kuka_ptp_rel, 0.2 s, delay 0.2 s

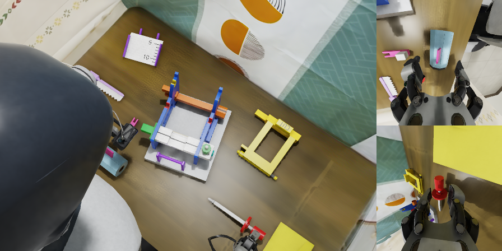R joints -106 -13 42 -129 58 -11 -60, 249 -324 51, 73 -15 -67, -68 -8 -73, 40. L joints 27 -30 0 -117 26 -27 -59, 224 168 76, -20 -27 -94, -97 -7 23, 78. Camera 113 -203 1105, 28 19 -94, 55 -83 0

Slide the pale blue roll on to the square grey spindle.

R: GRIP(38.9)
L: PTP_REL {A1 0.05, A2 -1.05, A3 0.41, A4 0.73, A5 1.04, A6 -1.85, A7 0.50}
L: GRIP(78.7)
